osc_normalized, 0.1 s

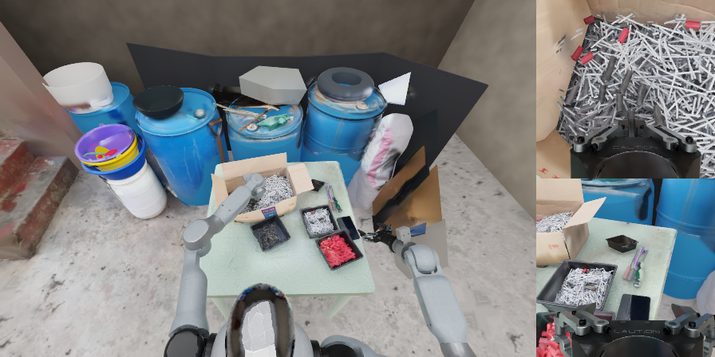R 541 -444 192, 76 30 -58, 39 -92 3, 101. L 713 128 55, 22 14 -97, 55 -83 0, 8. Camera -58 -20 1184, 66 4 -75, 6 -100 0

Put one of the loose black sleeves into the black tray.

[0.000, 0.000, 0.000, 0.000, 0.000, 0.000, -1.00, -0.020, -0.018, 0.116, 0.012, -0.040, -0.041, 1.00]
